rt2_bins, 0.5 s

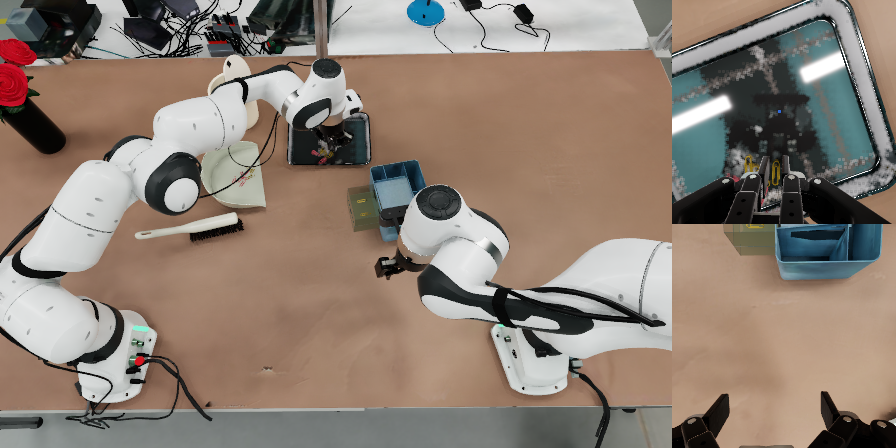R 113 -196 186, 0 -1 -100, 19 -98 1, 88. L 577 -30 28, 5 -3 -100, -37 -93 1, 16. Camera -192 -29 1141, 41 -1 -91, -2 -100 0

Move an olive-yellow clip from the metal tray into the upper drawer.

0 128 128 128 128 128 128 0 129 128 128 128 128 128 207
